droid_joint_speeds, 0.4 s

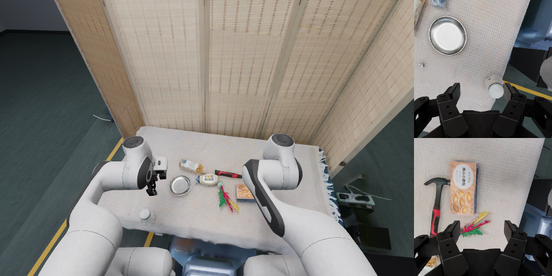R joints 2 -39 1 -153 1 114 43, 339 -228 299, 1 1 -100, -100 -8 -1, 63. L joints 3 -41 -1 -157 0 114 38, 317 265 278, -2 0 -100, -98 -18 2, 64. Camera -59 -11 1091, 64 4 -76, 5 -100 -1

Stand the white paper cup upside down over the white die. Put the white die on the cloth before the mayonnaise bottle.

[0.20, 0.27, 0.14, 0.08, 0.07, 0.21, -0.09, 0.53, 0.24, 0.03, -0.10, -0.24, 0.02, 0.20, -0.52, 0.35]
